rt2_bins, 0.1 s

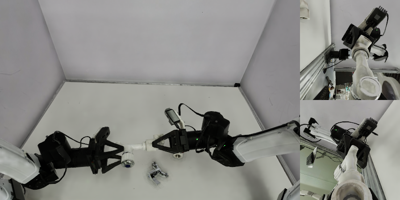R 166 -19 204, -13 99 -6, 50 2 -87, 38. L 140 90 182, 13 -99 1, 3 1 100, 54. Camera -165 -2 682, 75 1 -66, 3 -100 2

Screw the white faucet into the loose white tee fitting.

0 128 128 128 128 128 128 255 129 126 127 128 128 129 110
